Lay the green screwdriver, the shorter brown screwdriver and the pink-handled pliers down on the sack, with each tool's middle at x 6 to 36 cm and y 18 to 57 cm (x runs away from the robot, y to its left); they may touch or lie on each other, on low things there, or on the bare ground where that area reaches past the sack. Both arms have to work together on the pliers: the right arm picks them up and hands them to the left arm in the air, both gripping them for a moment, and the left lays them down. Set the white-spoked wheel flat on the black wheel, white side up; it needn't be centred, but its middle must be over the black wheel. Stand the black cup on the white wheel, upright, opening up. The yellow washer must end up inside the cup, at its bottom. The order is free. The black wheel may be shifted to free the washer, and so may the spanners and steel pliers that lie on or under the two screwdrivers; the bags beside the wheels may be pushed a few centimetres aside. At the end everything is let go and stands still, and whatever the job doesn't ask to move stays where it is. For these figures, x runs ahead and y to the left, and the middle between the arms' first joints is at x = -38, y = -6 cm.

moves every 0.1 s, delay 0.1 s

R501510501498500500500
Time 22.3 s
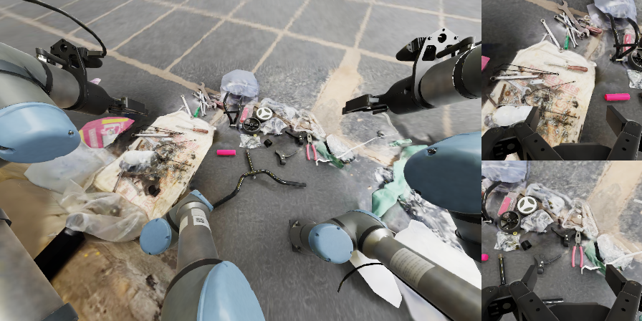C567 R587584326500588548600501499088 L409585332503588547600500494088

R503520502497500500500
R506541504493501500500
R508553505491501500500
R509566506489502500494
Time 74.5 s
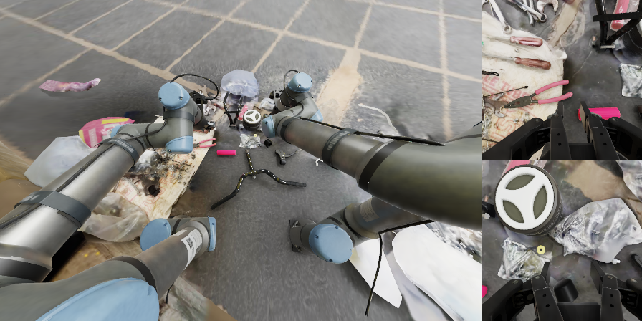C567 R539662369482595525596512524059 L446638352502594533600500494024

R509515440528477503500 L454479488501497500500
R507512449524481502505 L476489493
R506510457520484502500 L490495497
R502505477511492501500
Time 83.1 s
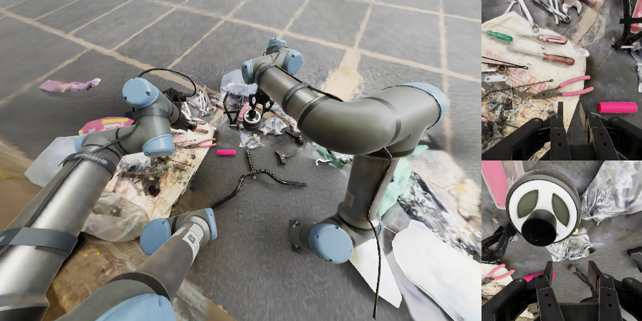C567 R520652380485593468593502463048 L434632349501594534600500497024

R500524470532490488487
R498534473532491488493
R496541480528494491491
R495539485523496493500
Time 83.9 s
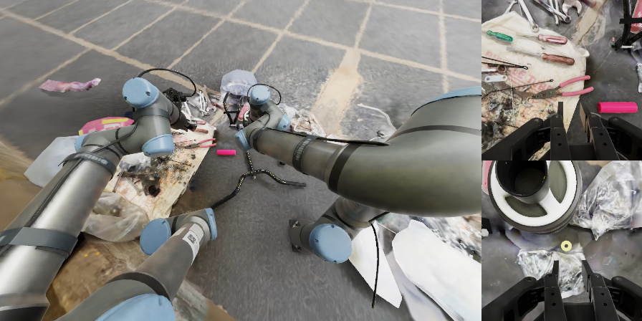C567 R518670369504599516597500476032 L434632349501594534600500497024

hold
hold
R501508506495500501500
R501517512490500502500
R502530517487500503500
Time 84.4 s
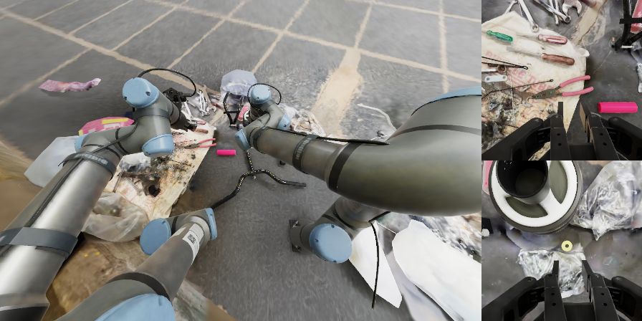C567 R518672371503599511597500476032 L434632349501594534600500497024

R502536516487500503500
R502534510492500502500
R501528505496500500500
R500515500
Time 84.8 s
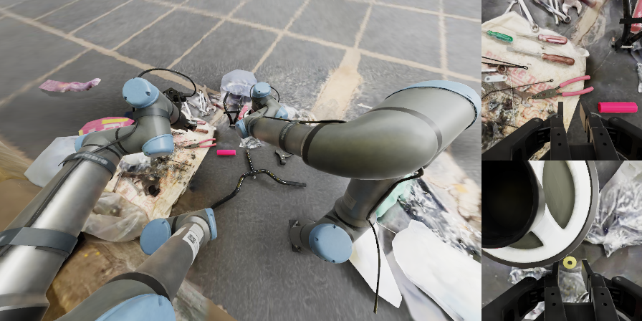C567 R519683375500600500597500476032 L434632349501594534600500497024

R500508500
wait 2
R500502500
R500503500
R500502500
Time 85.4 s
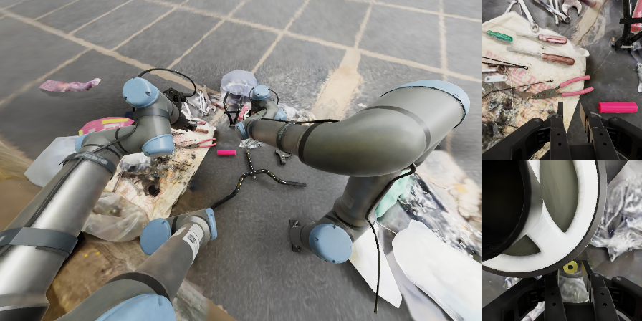C567 R519685375500600500597500476032 L434632349501594534600500497024

R500502499
R500502499
R500503499
R501503500
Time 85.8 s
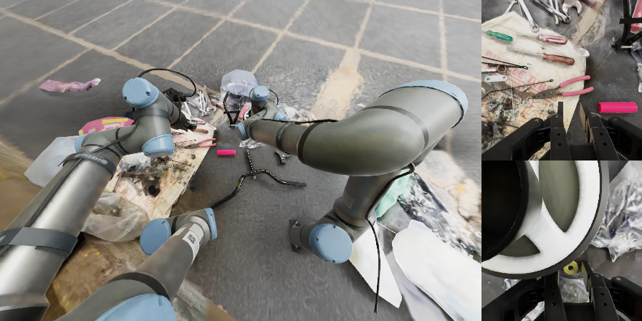C567 R519685375500600500597500476032 L434632349501594534600500497024

R501503500
R501502500
R501502500
R501503500
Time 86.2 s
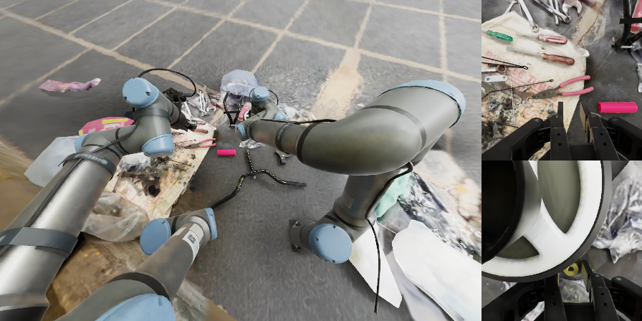C567 R519686375500600500597500476032 L434632349501594534600500497024

R501503500
R501503500
R500500500
hold
R500499500
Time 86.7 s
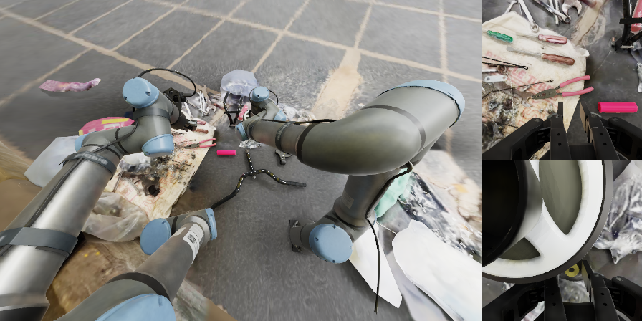C567 R519686375500600500597500476032 L434632349501594534600500497024

hold
hold
hold
R500499500500500500469
R500499500500500500469
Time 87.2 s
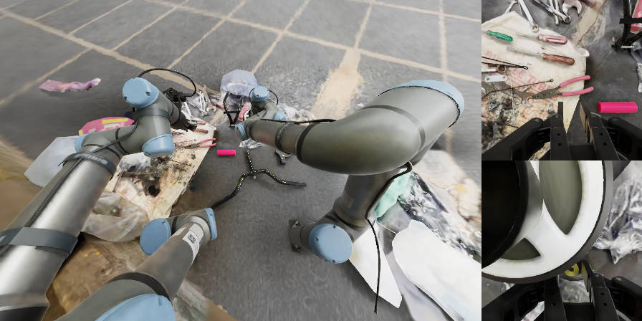C567 R519686375500600500597500476032 L434632349501594534600500497024

R500499500500500500469
R500499500500500500481
R500499500500500500481
R500499500501500500481
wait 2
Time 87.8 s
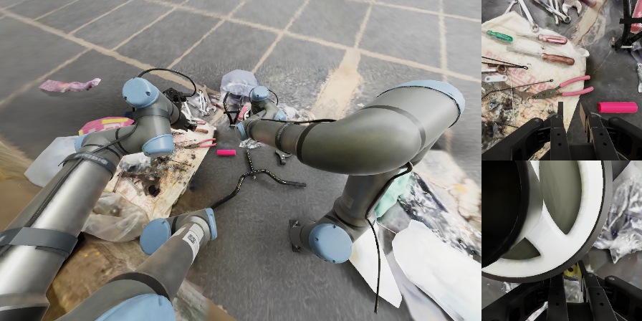C567 R519686375501600501597500476020 L434632349501594534600500497024

hold
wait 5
R500488498
R500475496
R500455496
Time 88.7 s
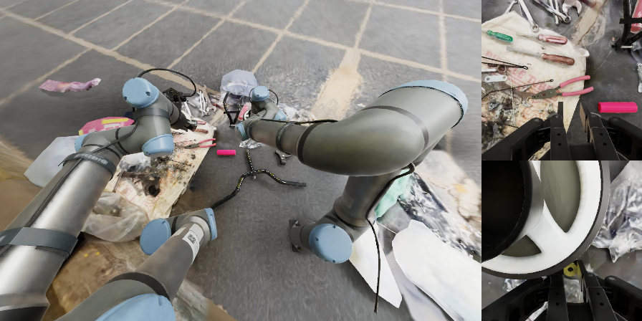C567 R519682374501600501597500476020 L434632349501594534600500497024

R500444499
R499436503
R499435506
R494451526
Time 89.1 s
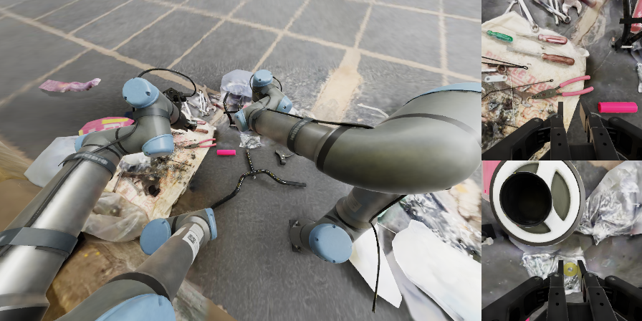C567 R518661375501600501597500476020 L434632349501594534600500497024

R491467544
R488490557
R489500555
R492513538
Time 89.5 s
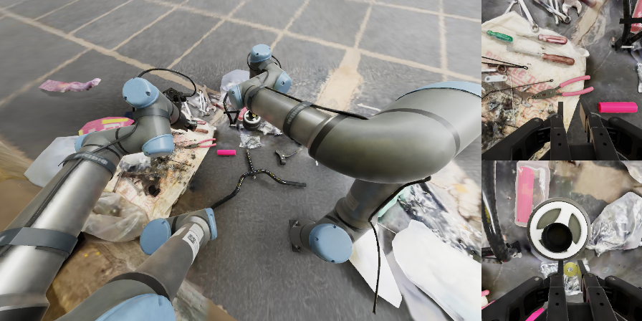C567 R515653392500600501597500476020 L434632349501594534600500497024

R496518522
R499516505
R500508503
hold
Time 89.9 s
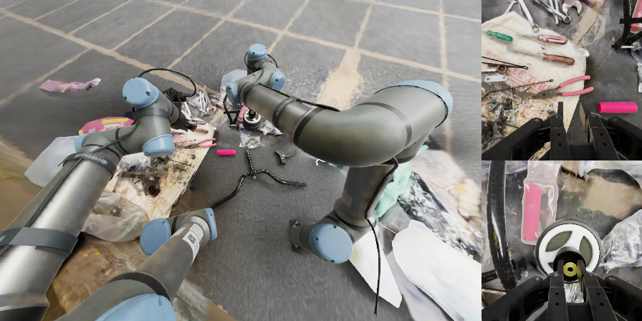C567 R514657397500600501597500476020 L434632349501594534600500497024

hold
hold
R500501500499500500514
R501501500499500500509
R501501500500500500509
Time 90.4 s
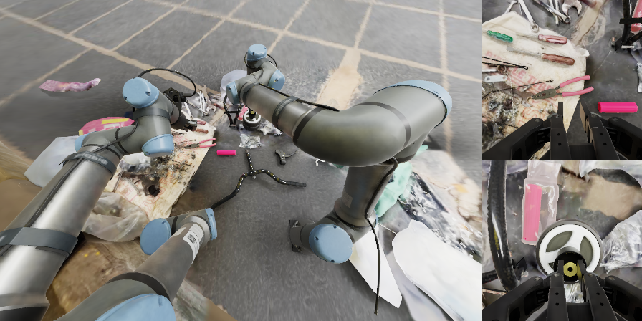C567 R514657397500600500597500476024 L434632349501594534600500497024

hold
hold
hold
hold
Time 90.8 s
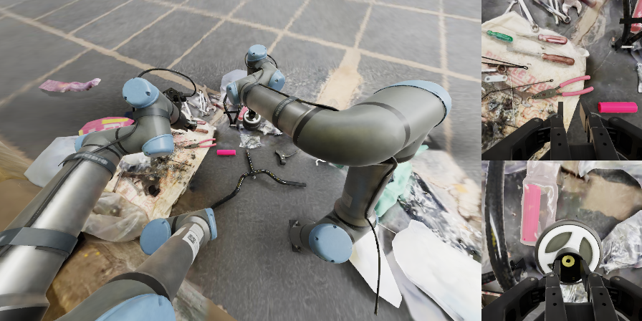C567 R514658397500600501597500476028 L434632349501594534600500497024

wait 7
R500486494
R500473487
R502459472500500500520
R505456461500500500520
R506460458500500500532
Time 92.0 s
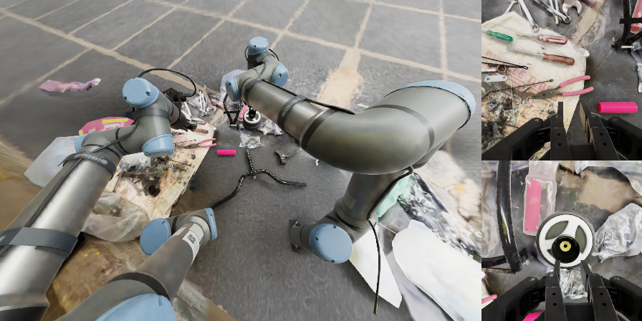C567 R514646389500600501597500476040 L434632349501594534600500497024

R505467463500500500520
R503483480500500500512
R501493491
hold
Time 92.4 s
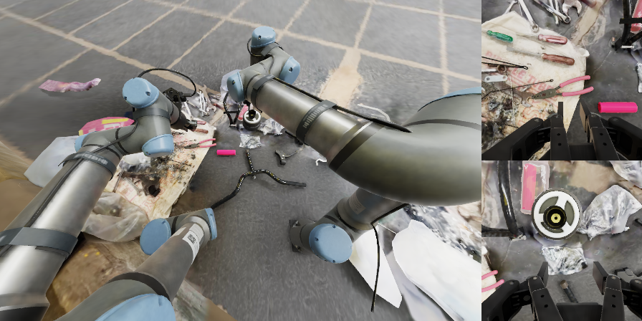C567 R516637379500600501597500476061 L434632349501594534600500497024

hold
hold
hold
hold
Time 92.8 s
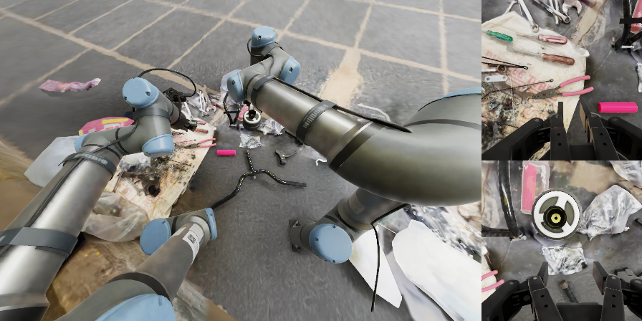C567 R516637380500600501597500476061 L434632349501594534600500497024

hold
hold
hold
hold
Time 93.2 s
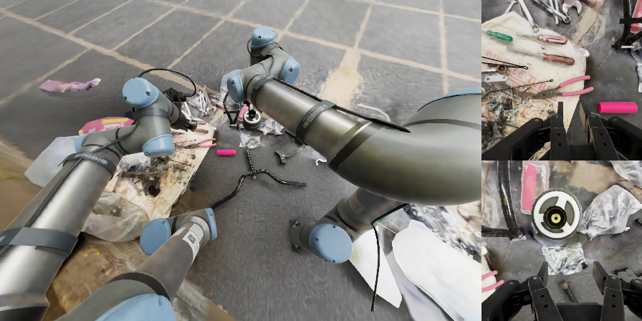C567 R516638380500600501597500476061 L434632349501594534600500497024

hold
hold
hold
hold
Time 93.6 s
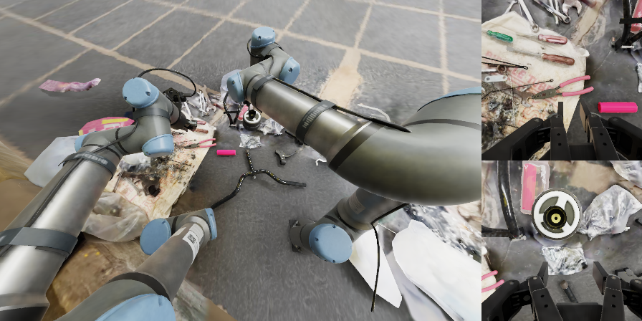C567 R516638380500600501597500476061 L434632349501594534600500497024

done
